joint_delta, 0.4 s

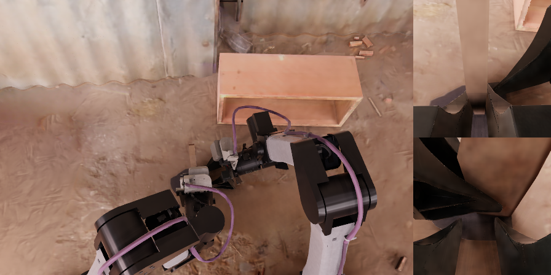R joints 14 119 59 -24 -74 -84, 286 -1 20, -21 94 -28, 98 21 0, 40. L joints -59 117 23 79 -63 -16, 296 27 38, 99 9 -12, 10 -99 3, 13. Camera -1 6 864, 43 -1 -90, 0 -100 1

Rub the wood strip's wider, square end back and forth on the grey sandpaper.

R498511487504565507499 L454480477448455454487
